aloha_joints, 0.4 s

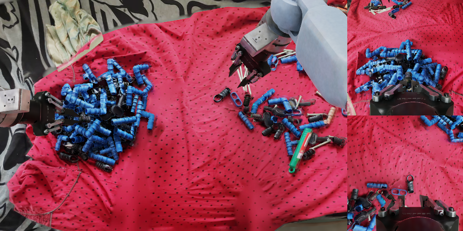R joints 29 77 -97 32 39 26 -66, 647 -126 57, -6 27 -96, 82 56 11, 31. L joints 2 -34 33 -74 -16 1 67, 554 240 91, 15 -56 -82, -98 4 -21, 11. Camera 179 44 1107, 34 -2 -94, -5 -100 0
[0.031, -0.590, 0.581, -1.299, -0.282, 0.020, 1.167, 0.10, 0.509, 1.350, -1.693, 0.559, 0.685, 0.449, -1.157, 0.30]

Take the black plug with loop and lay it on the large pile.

[0.047, -0.600, 0.588, -1.285, -0.276, 0.005, 1.149, 0.00, 0.509, 1.350, -1.693, 0.559, 0.685, 0.449, -1.157, 0.31]
